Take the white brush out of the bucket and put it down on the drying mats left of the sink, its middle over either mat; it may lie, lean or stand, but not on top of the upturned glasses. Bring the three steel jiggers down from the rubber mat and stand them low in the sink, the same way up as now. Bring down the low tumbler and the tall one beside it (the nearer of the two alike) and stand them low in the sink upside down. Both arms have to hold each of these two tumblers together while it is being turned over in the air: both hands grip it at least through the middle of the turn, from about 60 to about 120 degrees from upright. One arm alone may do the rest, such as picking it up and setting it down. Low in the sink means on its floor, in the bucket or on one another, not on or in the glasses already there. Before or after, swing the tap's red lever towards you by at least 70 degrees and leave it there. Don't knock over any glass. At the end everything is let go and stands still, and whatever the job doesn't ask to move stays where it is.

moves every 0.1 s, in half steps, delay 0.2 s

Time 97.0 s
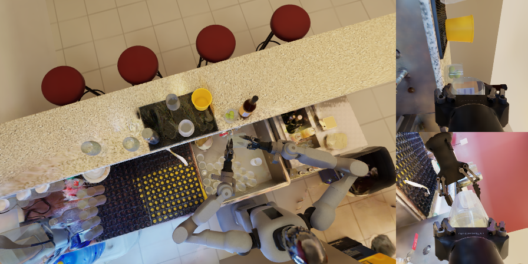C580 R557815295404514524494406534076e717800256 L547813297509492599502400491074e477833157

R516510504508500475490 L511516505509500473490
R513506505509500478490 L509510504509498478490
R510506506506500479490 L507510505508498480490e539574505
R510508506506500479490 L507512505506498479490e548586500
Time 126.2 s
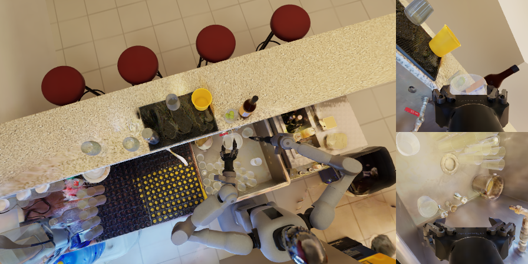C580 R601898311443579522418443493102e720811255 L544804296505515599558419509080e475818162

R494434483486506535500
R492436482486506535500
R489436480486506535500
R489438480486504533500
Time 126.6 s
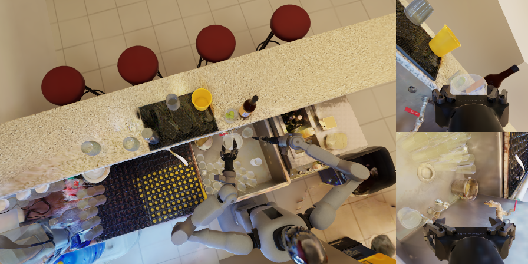C580 R600884307425564516435424503102e728812247 L544804296505515599558419509080e475818162

R485440479486504533500
R482440482484506534500
R479442478484504534500
R477442478486504533500
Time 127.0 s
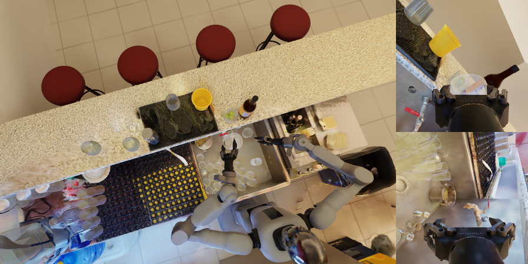C580 R597871303412545513456411514102e733813241 L544804296505515599558419509080e475818162

R475444477486504533500e509522489
R470444477486504535500e506524491
R469444476484504534500
R467446476484504534500
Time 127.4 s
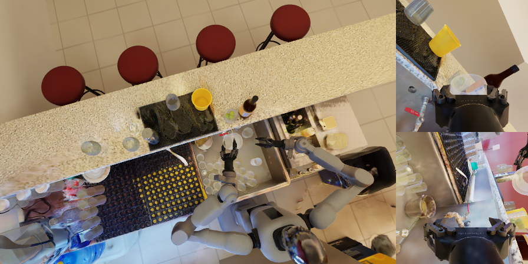C580 R592859298404524512480405525102e735816239 L544804296505515599558419509080e475818162

R464446477486504535500
R463448474485504533500
R463446474485504533500
R464444472486504535500
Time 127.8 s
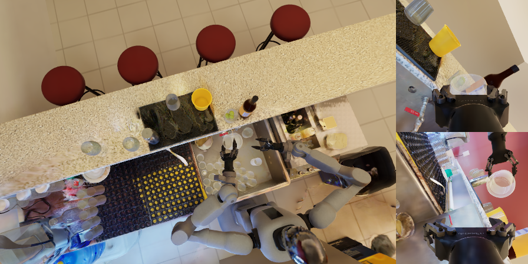C580 R585847294401500515505407536102e734820239 L544804296505515599558419509080e475818162

R461446473486504535500
R459444473484502534500
R454432475485502533500
R449424477485504533500
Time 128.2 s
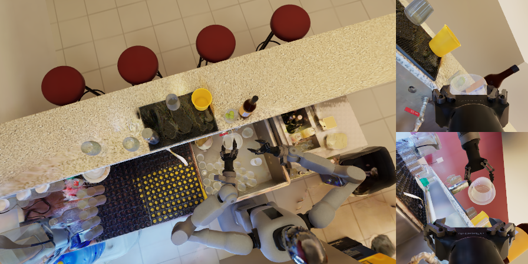C580 R579835290405477520529416545102e730824243 L544804296505515599558419509080e475818162

R441410487491502522500
R436406498496498509500e454512538
R462432504e474506522
R489470500
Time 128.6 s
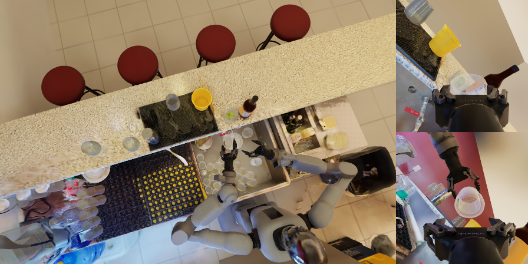C580 R568820288410464525544427552102e723828249 L544804296505515599558419509080e475818162

hold
hold
R488496504
R476492505
R469488502
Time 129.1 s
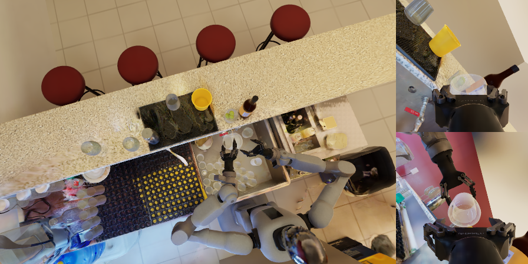C580 R565814288411462523545427552102e721829252 L544804296505515599558419509080e475818162

R472488504
R472488504
R472486506
R472486506
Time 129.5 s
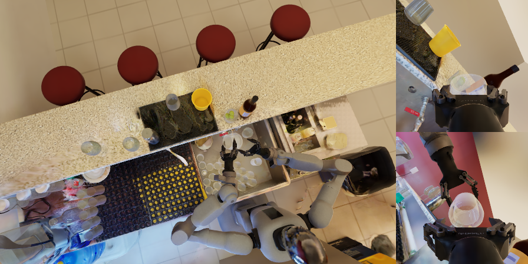C580 R560813288411462524545427552102e716829255 L544804296505515599558419509080e475818162

R478488506
R478488506
R475486507
R474484507
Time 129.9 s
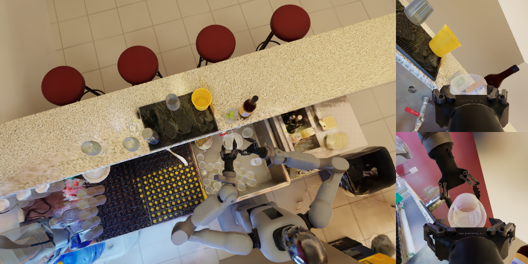C580 R555811289411462524545427552102e712830258 L544804296505515599558419509080e475818162

R483488506
R483490506
R477488508
R471484508
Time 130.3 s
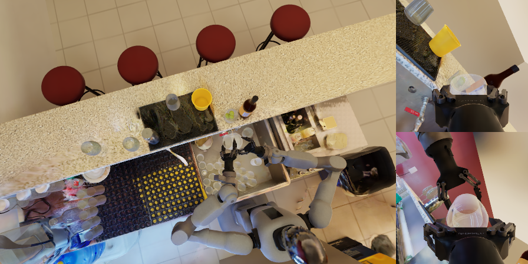C580 R551810290411462524545427552102e708830260 L544804296505515599558419509080e475818162

R481488505
R488490504
R488492504
R490492503501500503460
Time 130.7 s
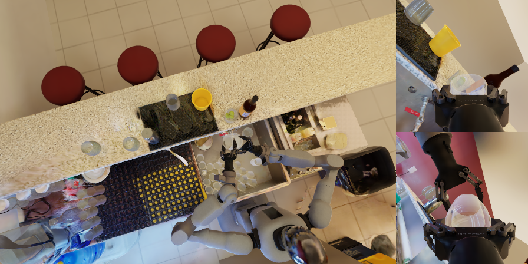C580 R547808291411462524545427552102e704830262 L544804296505515599558419509080e475818162

R495496502501500503460
R499498502500500500460
R498498499500500500460
R500498500500500500460
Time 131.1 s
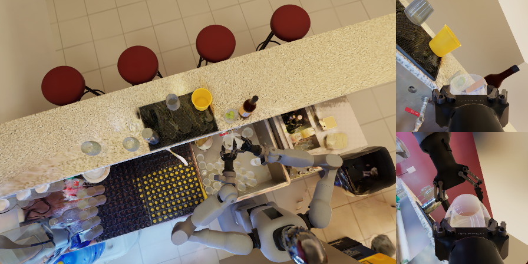C580 R546807292411461524545427551079e703830263 L544804296505515599558419509080e475818162

R500498500500500500460
R507506503504502484490 L507506503504500484490
R516514504510504470490 L514514503508502469490
R522514505513502462490 L520518504511504463490
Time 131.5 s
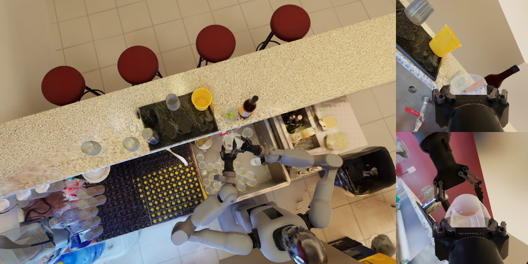C580 R546807292410463524544426551079e704828263 L544804296505514599556418509080e475819162

R522518505513502462490 L518522503511504463490
R522518505513502464490e532460485 L520520504513502464490
R522518505511502463490e527462487 L518522503511502463490e509556504
R522516505513502462490 L520518504513502464490e514570508
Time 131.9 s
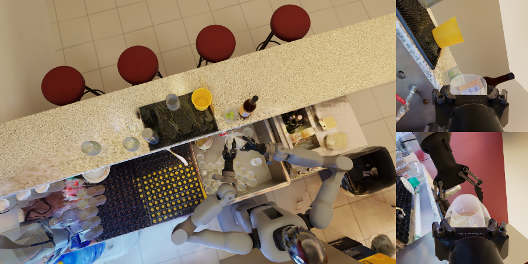C580 R549811294404485523524413544079e711819260 L547808297509505599533406501080e475824160

R521514506513500462490 L518514503513500464490
R523516507513500464490 L519518506511500463490
R523516507513500464490 L519518506513500464490e532590511
R513512505507500477490 L511510505506500479490e531580504
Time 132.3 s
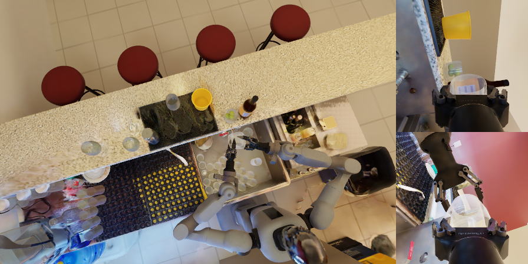C580 R554814295403509524500407536079e715811258 L551812298509494599507401493080e478836161

R511510505506500479490 L507508503506500481490
R513514505508500475490 L509512504508500475490
R513514505508500475490 L509512504508500475490e545580501
R511512505506500479490 L507510503506498479490e553586498
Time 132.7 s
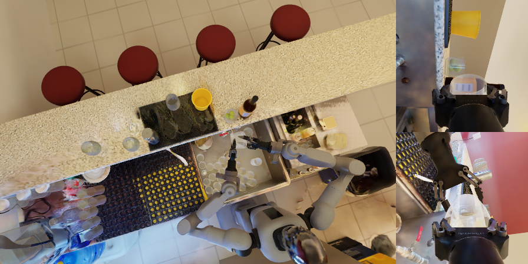C580 R557816295406525524483406531079e715804257 L554815299508487599489401487080e484851162

R511512505506500479490 L507510503506498479490
R511512505508500480490 L507508505506498479490
R509508506507500483490 L505506504507500483490e554564494
R509508506504498484490 L505506504506500485490e559568492
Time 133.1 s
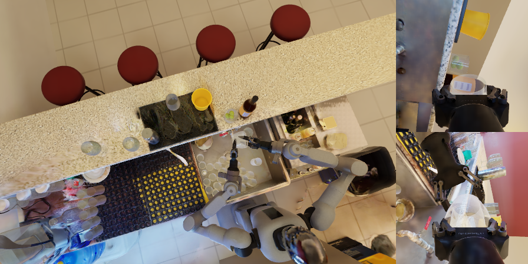C580 R559819296411538526468409526079e714799258 L556818299505481598474405483080e493865162

R509512504504498484490 L504508502504498484490
R507508503503500486490 L504504502503498486490
R507508505505500487490 L503504503503498486490
R507508505505500487490 L503504503505498487490e557546493
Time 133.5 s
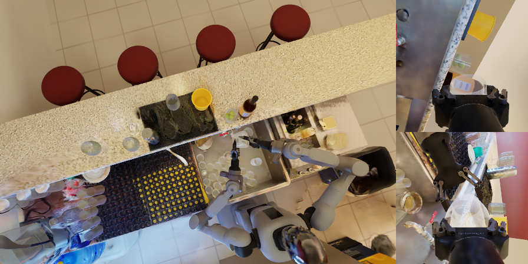C580 R561820297415546526459412523079e712795258 L557819300502477597464409479080e503876161

R507510505503500486490 L504506502505498489490e560548490
R507510503503500486490 L504506502503500488490
R509508504503500488490e490494504 L504504502503500488490
R509508504503500486490e490494504 L506504502505498489490e552532493
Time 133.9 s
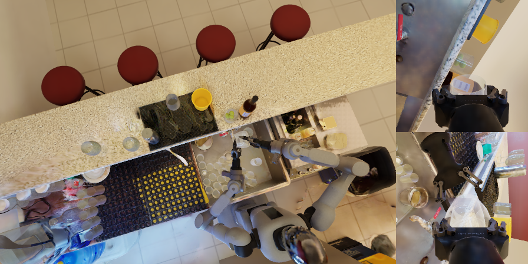C580 R562821297420553528451415520079e710791258 L559821300499474597457413477080e512883161

R509510506503498486490 L503506503505498487490e561536493
R509510506503498486490 L503504503503498486490
R507508505503500486490 L501504503503498488490
R506506502504500491490 L500500500503498493490
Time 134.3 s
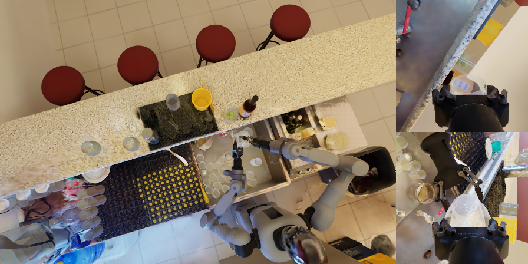C580 R563822298424559528444419518079e708789259 L560822301497472596449418474080e521889159

R506506502 Le528514494
R506506502 Le522510494
R506506502
R504506502
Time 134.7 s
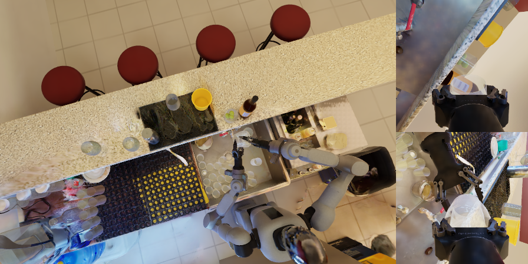C580 R564822298427562529440421516079e706787259 L560822301494471596446420473080e526891159

R504506502
R504504502
R504504502
R504504502
R504504502 L500498500500500500523
R504504502 L500498500500500500523
R503504503 L498498499500500500520
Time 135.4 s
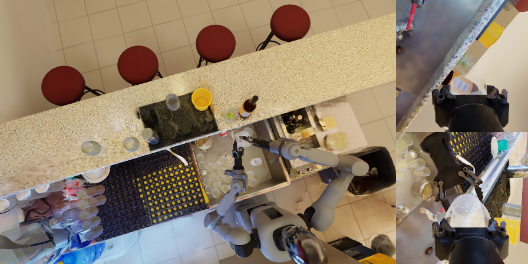C580 R564822298427562529440422516079e706787259 L560823301495471596446420473081e527892159

R498494506 L500500500500500500507
R498492504
R498494504 L504502502
R497494501 L504502502
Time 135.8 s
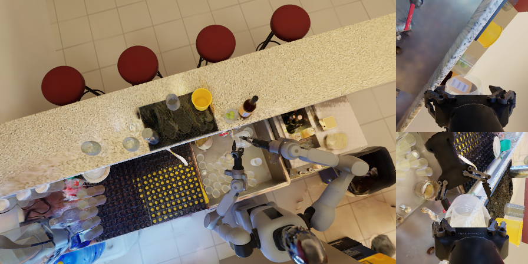C580 R565824298428563529439423516079e706787259 L560822301494471595446420472101e527892159

R507490499 L496508500
R517484494 L487514499
R526482493 L480520501
R526482493 L478520502e511506479
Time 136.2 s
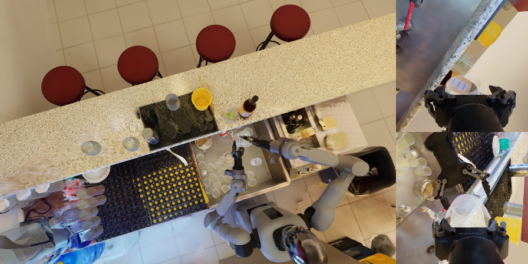C580 R566823298428562530440422517079e707788259 L560822301495470595446421472101e527892158

R523484492 L478518500e514506477
R522494494501498498490 L480520501
R524504495502496494490 L480520501
R528510496502496494490 L480522501499502502500
